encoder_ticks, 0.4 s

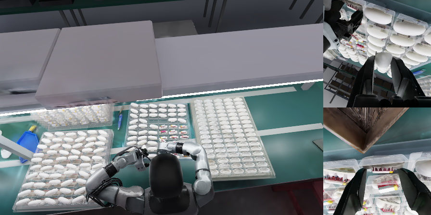R joints -90 -21 90 20 -19 -7 66, 279 1 27, 10 -2 -99, 24 97 0, 47. L joints -62 86 -56 -32 39 -18 -48, 275 118 130, 50 -27 -83, -2 95 -33, 22. Camera -89 20 1079, 57 -3 -82, -9 -100 -3
1023,1804,3070,2278,1829,1967,2803,47,1345,3022,1414,1680,2496,1844,1507,22

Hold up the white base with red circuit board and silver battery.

1023,1805,3070,2279,1829,1967,2803,27,1345,3022,1414,1680,2496,1844,1507,15
